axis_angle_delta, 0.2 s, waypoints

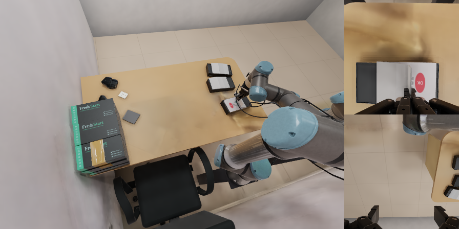R 262 -358 578, 49 0 -87, 0 100 0, 87. L 423 163 116, 1 -11 -99, -11 99 -11, 3. Camera 30 834 949, 39 -22 -89, -25 -96 12

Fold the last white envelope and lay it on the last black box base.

right gripper: 8.8
left position: 0.2 -1.5 -1.4; rotation: 1.00 0.08 0.00 3.1; gripper: 0.0
